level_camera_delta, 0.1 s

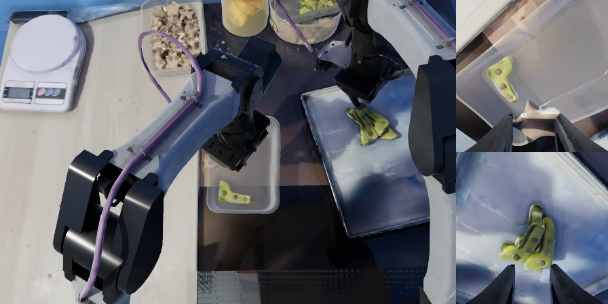R 188 777 439, 10 99 -12, 64 3 77, 26. L -40 760 325, -1 100 -1, 60 1 80, 31. Camera 860, -7 91 40, 100 8 0

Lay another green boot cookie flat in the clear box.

R511496501499502501501 L510500501500508499498
